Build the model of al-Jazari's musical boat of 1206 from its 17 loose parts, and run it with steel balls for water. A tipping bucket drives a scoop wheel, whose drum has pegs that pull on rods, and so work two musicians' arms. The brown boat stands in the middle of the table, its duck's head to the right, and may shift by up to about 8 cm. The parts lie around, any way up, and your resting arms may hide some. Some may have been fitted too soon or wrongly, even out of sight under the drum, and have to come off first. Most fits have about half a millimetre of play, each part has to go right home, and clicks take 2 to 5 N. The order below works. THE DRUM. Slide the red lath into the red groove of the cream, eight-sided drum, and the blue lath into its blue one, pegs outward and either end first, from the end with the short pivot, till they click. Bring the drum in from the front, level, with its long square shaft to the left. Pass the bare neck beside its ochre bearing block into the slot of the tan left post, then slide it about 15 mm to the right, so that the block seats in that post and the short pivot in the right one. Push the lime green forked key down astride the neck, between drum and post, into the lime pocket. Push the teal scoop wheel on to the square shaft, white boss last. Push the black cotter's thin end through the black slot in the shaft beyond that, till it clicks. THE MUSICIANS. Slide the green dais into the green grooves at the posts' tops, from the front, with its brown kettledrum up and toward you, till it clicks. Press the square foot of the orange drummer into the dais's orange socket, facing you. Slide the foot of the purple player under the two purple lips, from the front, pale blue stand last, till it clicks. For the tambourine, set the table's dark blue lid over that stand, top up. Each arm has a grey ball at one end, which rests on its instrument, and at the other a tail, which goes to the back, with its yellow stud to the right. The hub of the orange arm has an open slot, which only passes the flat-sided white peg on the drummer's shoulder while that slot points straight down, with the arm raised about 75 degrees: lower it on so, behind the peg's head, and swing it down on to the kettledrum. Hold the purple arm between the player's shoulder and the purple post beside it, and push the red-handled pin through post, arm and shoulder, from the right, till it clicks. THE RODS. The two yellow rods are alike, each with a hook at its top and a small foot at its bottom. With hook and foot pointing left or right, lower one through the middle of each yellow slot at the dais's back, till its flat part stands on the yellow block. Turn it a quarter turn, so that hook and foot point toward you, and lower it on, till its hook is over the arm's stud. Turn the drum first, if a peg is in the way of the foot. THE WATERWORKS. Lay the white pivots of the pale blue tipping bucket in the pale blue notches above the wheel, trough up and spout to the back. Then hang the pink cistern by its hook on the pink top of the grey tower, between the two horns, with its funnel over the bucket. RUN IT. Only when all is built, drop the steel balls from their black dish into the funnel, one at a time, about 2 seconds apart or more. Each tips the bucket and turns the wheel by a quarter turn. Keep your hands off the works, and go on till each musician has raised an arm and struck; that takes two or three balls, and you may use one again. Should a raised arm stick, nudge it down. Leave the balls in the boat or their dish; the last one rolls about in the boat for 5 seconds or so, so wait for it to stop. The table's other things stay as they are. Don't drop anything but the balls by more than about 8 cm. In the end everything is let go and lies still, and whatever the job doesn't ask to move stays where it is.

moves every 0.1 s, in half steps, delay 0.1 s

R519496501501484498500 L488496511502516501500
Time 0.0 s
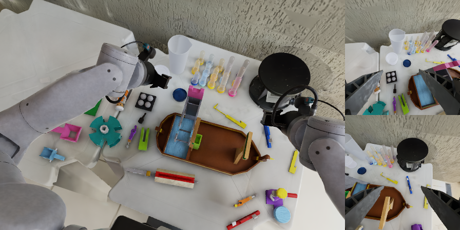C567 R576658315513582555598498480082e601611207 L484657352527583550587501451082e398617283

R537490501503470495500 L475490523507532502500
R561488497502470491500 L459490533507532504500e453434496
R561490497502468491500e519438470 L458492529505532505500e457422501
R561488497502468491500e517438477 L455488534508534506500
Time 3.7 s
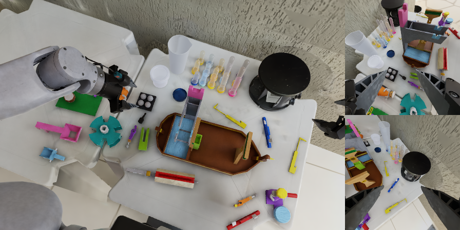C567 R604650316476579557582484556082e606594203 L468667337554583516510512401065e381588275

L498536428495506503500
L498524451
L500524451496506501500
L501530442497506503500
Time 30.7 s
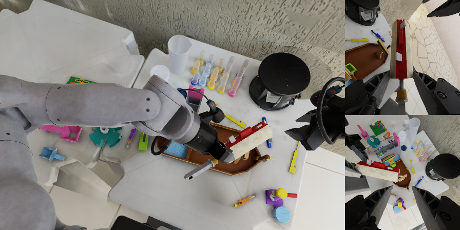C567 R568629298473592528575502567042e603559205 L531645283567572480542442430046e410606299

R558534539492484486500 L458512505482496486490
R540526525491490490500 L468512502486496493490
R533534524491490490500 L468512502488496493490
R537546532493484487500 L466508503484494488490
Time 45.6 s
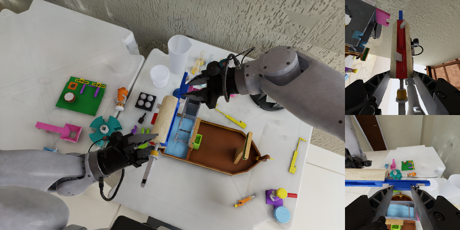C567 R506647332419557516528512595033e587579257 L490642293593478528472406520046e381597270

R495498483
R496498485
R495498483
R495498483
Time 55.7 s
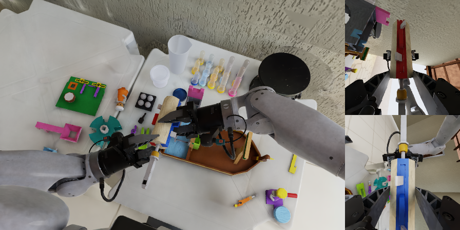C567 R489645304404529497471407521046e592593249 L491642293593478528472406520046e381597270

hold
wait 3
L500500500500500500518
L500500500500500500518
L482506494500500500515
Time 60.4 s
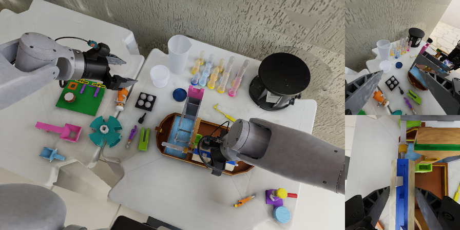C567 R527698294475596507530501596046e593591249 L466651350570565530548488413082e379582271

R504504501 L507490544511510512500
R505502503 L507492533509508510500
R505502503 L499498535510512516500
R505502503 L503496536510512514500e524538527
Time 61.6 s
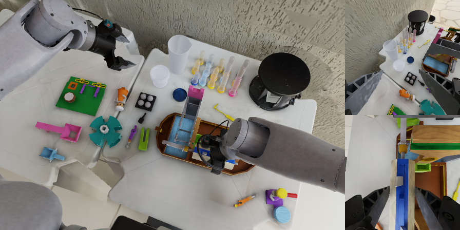C567 R528698296475597508531500595046e592591250 L465650367557578527527514405082e389599283

L501500512503504505500
L502500506
hold
hold
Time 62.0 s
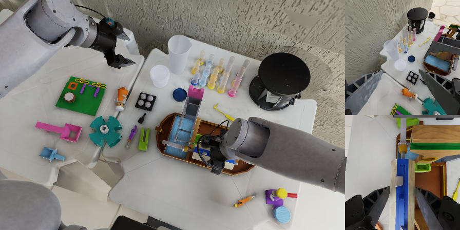C567 R528698296475597508531500595046e592591250 L465650369555579527524516404082e390599285

hold
R501500504
R503500510
R502500508
R500500508
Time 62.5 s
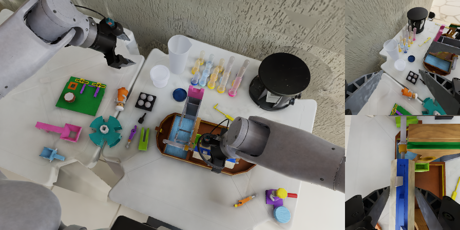C567 R528699297476597508531500595046e592591250 L465650368555579527524516404082e390599285

R500500508
R500500506
hold
hold
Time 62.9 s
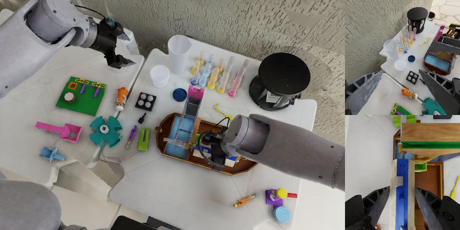C567 R529699298476597508531500595046e591591251 L465650368555579527524516404082e390599285

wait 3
R501500504
R502500508
R503500510
R503498510
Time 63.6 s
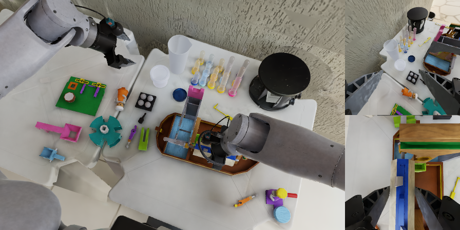C567 R529699299476597507531500595046e591591251 L465650368555579527524516404082e390599285

R505498513
R506500517
R505500519
R505500517
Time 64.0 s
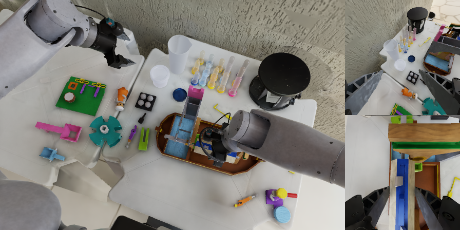C567 R530699302476597507531501595046e590591252 L465650368555579527524516404082e390599285

R505498517
R507498519
R505500519
R505500519
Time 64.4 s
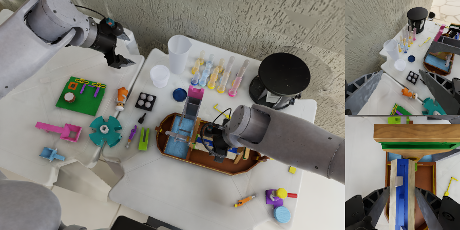C567 R530699305475597507531501595046e589591253 L465650368555579527524516404082e390599285

R507500519
R510500524
R509500520
R502498508
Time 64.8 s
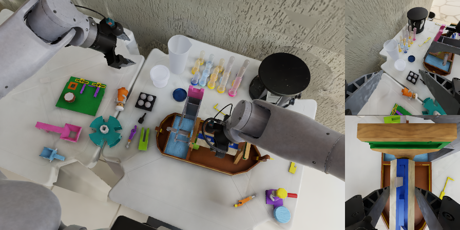C567 R532699308476597507531500595046e588591255 L465650368555579527524516404082e390599285

R506498500
R512500499
R515500496
R515502494
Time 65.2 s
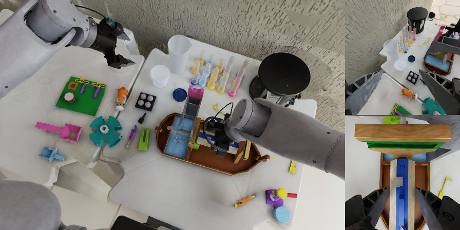C567 R532698309475597508530500595046e588591255 L465650368555579527524516404082e390599285

R515502494
R517502495
R517502495
R515502496
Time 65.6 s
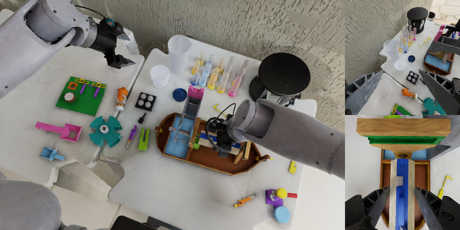C567 R534698308475596508530500595046e589590254 L465650368555579527524516404082e390599285

R515504496
R512504497
R510504497
R510504497
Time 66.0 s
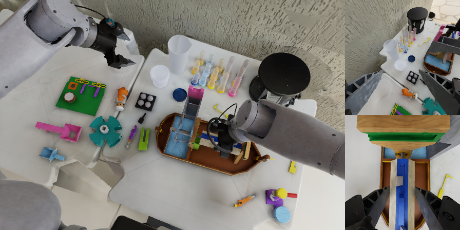C567 R535698308475596508530500595046e589590253 L465650368555579527524516404082e390599285

R510504497
R510504497
R508504498
R508504498
R508502498
R510502497
R509502496
R505500497
R504500499
R506502498
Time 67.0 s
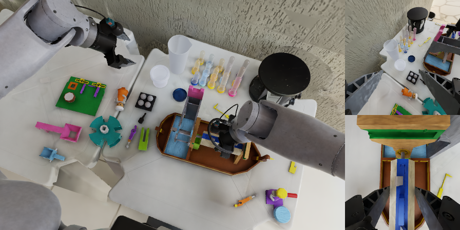C567 R535698308475596508530500595046e590590253 L465650368555579527524516404082e390599285

R506502498
R504500499
R504500499
R506502498
R506502498
R503502497488500503490
R503502495477500508490
R503502497471500508490
R503502497471500508490
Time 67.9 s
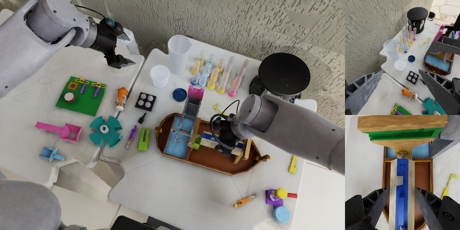C567 R535698307471596498530511595046e587590256 L465650369555579527524516404082e390599285

R501502498471500508490
R501502498473502507490
R499504498472502505490
R499504498471500508490
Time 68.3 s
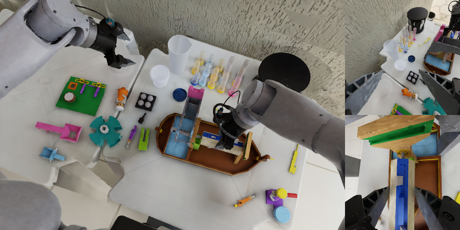C567 R535698307465591479528531591046e580593262 L465650369555579527524516404082e390599285

R500504500483500505514
R500504500496500499509
R500502500499500498506
R494498500
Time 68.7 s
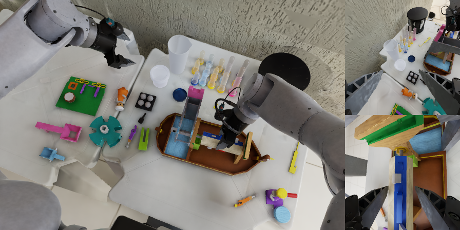C567 R536699307464588470528541587054e575596265 L465650369555579527524516404082e390599285

R494498500
R494498500
R502480506
R509464510
R517456516
R519456516
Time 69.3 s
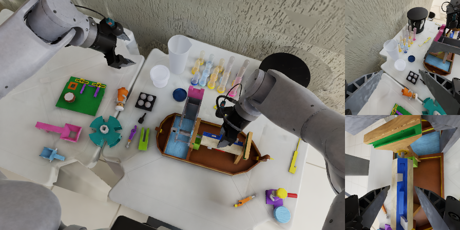C567 R537694308464588470528541587054e576594265 L465650369555579527524516404082e390599285

R528450520510510499500 L501514489504510507500
R535442522520518497500 L503528479505522513500
R533448516518516497500 L506526476503520512500
R540450510516516498529 L505524478503518512466
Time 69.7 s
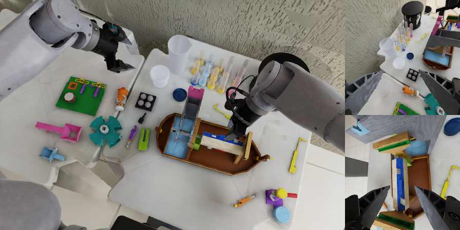C567 R542685312464591480535533588054e583586261 L465654366553581525514520403082e390599285

R550452510518518497529 L506528474505522513466
R552454509518518497517 L506526476505522513480
R553458507518518497500 L506526474503522512500
R559458505518518499500 L506526474503522512500
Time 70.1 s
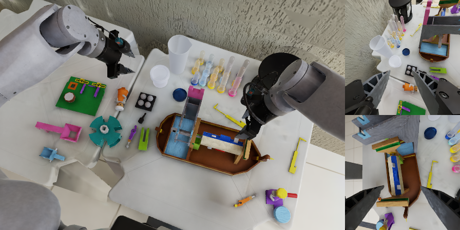C567 R552676314465594495546521586082e592580251 L466659362548585520498524403049e391599286

R563458504518520499500 L506526474503522512500
R567462503520520499500 L508524473503522512500
R566464499519518501500 L506526474503522510500
R570466500519518501500 L506526474503522510500
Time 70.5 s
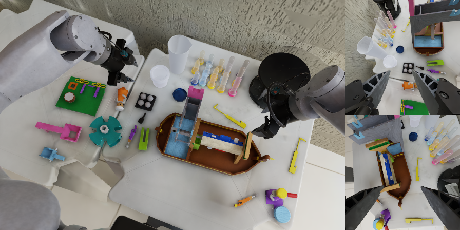C567 R564669315467593512557510582082e600577238 L467665357543589516480526406049e391600286

R546478501513512501500 L504516483500514508500
R545478499513512501500 L505516480500514506500
R556472500516514500500 L505520478502520508500
R572468500518518499500 L505526472501522510500
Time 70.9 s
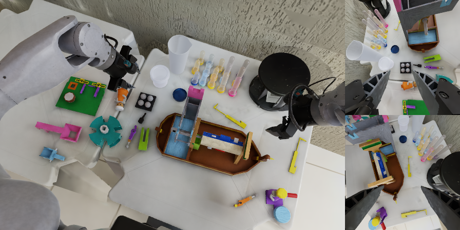C567 R575664315468592525564501577082e604576228 L467669353540591512467526409049e392601287

R548478500513512501500 L506518482500514506500
R546478501513512503500 L506516482502516506500
R556472502517514502500 L503522479502520508500
R570468500519518501500 L505526472500522508500
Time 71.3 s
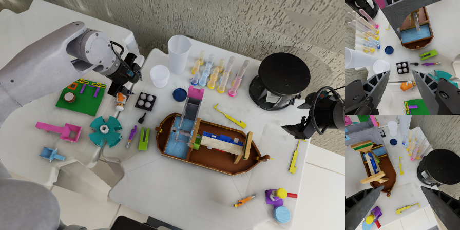C567 R586659315471588537571494570082e606576219 L468673349536593508454525415049e393602288

R548478500513512501500 L503516481500514506500
R546476501515512502500 L504516483500516506500
R557468504519514503500 L503522479500522506500
R568464501519518503500 L506528474498524509500
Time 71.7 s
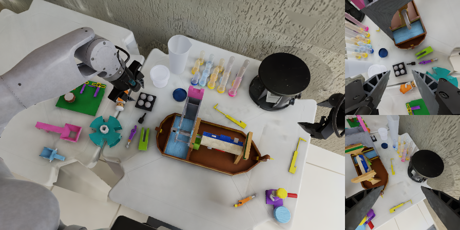C567 R597654316474583549577487562082e607577211 L468677345532595504442523422049e394603289

R546476501513512501500 L502518483500514506500
R518490499504506501500 L505522478500520506500
L503532470500530508500
L506542461497536511500
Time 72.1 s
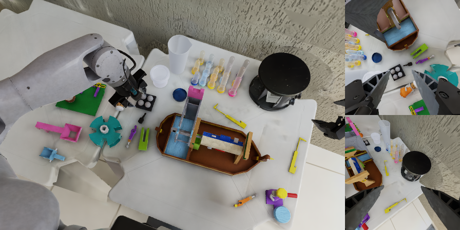C567 R604651316477579556581484556082e607578206 L469682341527596499429519432049e396604290

L503542464497536511500
L506542466496536509500
L504542468496536509500
L504542468494536510500e525506518
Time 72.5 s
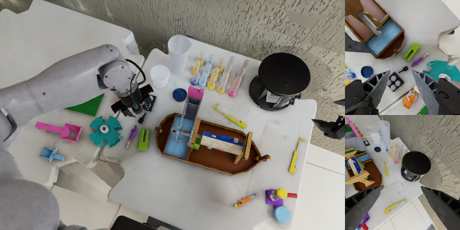C567 R604651316477579557581484556082e607578206 L469691334518598492412512454049e400607292

L503542470494536508500e525504518
L502540477494536508500
L502542477493536506500
L502524485497522503500
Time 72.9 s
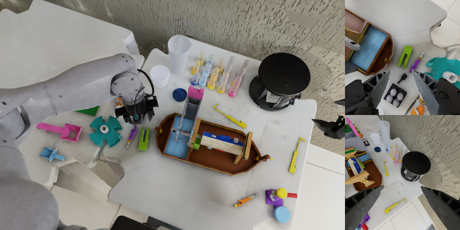C567 R604650316477579557582484556082e607578206 L470699328509598484402506479049e405609295

L499522488495516503500
L499528488495522503500
L501528487495522503500
L502516491497512503500e513496511
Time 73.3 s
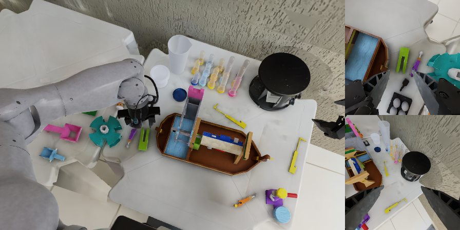C567 R604650316477579557582484556082e607578206 L470705326504598479400503495049e409612296

L498514494499510502500e511494512
L497512497498512501500
L499512496496510501500
L499512496497508503500
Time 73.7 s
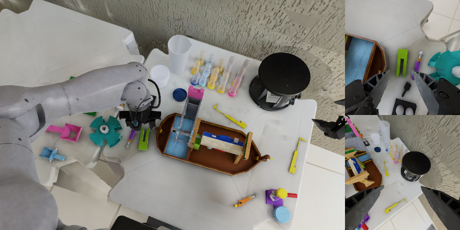C567 R604650316477579557582484556082e607578206 L470708324501597477400502503049e412612298

L501510496499508502500
L499510496498508501500
L499510496498508501500
L499510496498506501500
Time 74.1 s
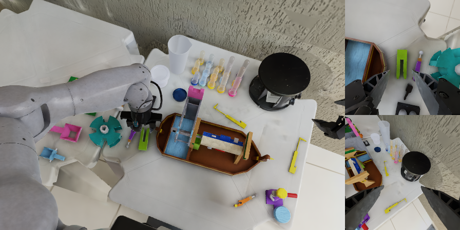C567 R604650316477579557582484556082e607578206 L470710324499597476400501509049e414612299

L501506496
L498504499e503492505
Le503492505
hold
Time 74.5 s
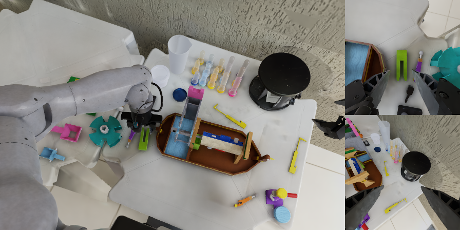C567 R604650316477579557582484556082e607578206 L470711323498597475401502512049e414612299

hold
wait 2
L498516494
L498530492
L496534486
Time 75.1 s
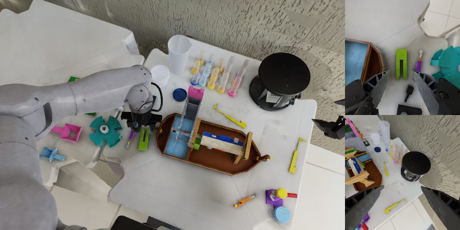C567 R604650316477579557582484556082e607578206 L470712323499597475401502511049e415612299

L497520490
L498516492
L500518494
L500518492
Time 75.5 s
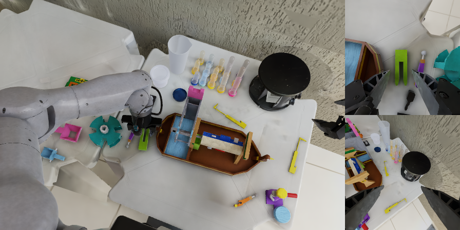C567 R604650316477579557582484556082e607578206 L469716322499597475401502511049e416614299

L498512494
L499510496
L498512494
L500512494
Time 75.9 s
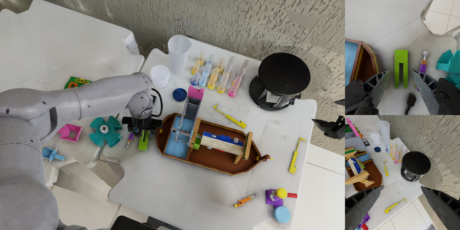C567 R604650316477579557582484556082e607578206 L469719322499597475401501511049e416615298

L498514494e510498506
L498512494e510498506
L498506499501502502460
L502502499501502502460
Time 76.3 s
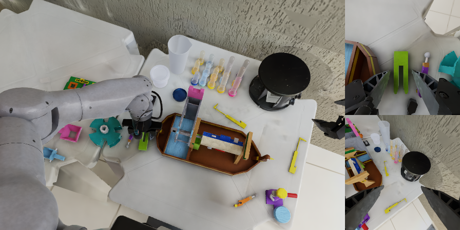C567 R604650316477579557582484556082e607578206 L469721320498597475401501511042e417615299

L502502499500502500466
L501502498500500500472
L499500498500500500472
L499500498500500500472
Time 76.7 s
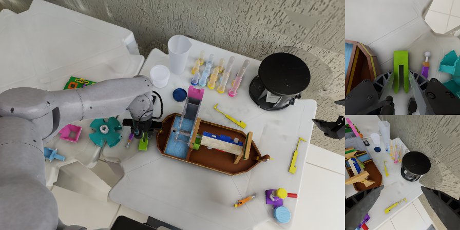C567 R604650316477579557582484556082e607578206 L469721321498597475401501512029e418615299

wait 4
R490498492507486494500 L500482500
R481494484513472488500 L500464500
R477496475515468486466 L503444503497498497490
R479496474517468485466 L505436503492494494490
R479496476513472488479 L506430498490490492490
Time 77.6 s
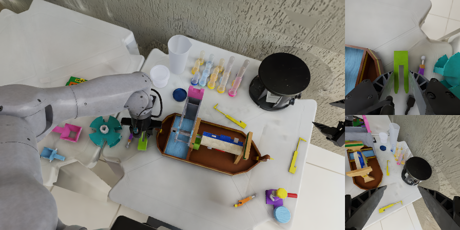C567 R600649313473575560567471568061e607579201 L469713319499596472401502510029e414612299

R484496477512478489500 L508428490489488490490
R485496481512480489500 L509428487489488490490
R485496481510480491500 L513430486489490490490
R485496481512480491500 L517430485492490492490
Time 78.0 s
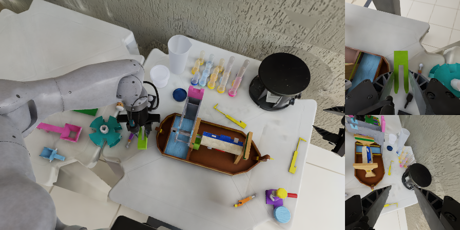C567 R597648309469572561552459575049e606580196 L471700315508593463400509501029e409606299

R485498481512480491500 L516430483492488492490e477462500
R490500486507488494500 L510454491495494495490e486468504
R492498486507490494500 L510456491495494497490
R487496483510484491500 L519444478492490494490
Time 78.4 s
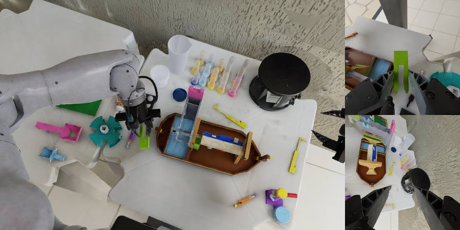C567 R594647306466570563540451577049e606581192 L474688311514589458401513494029e405600298

R485496481512482489500 L524434479492490492490
R491498488509488494500 L514456490495494495490
R490496486509488494500 L518456491495494495490
R489498482512484489500 L526444481492490494490e492470502
